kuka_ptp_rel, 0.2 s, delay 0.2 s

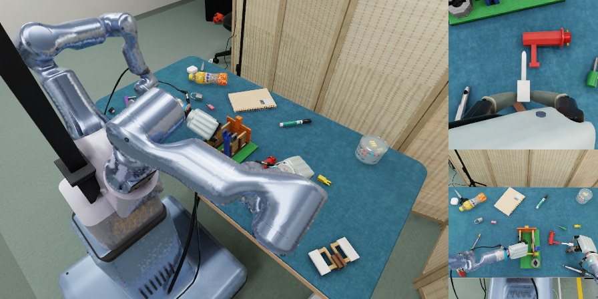R joints 12 -72 33 -110 -32 46 -44, 372 -308 100, 5 46 -89, 98 -18 -4, 14, tips -6 78 131, -4 116 138, -12 86 85, -30 85 81, -49 91 78. L joints -78 -91 18 -82 82 56 53, 364 8 72, 50 0 -86, 1 -100 0, 7, tips -8 78 131, -6 112 138, 5 86 86, 23 87 81, 41 93 79. Camera -130 -521 780, 49 47 -73, 68 -73 0

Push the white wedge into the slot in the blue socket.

R: PTP_REL {A1 0.15, A2 -3.77, A3 -1.64, A4 -0.20, A5 -3.63, A6 0.97, A7 -1.28}
R: GRIP(0.0)
L: GRIP(0.0)
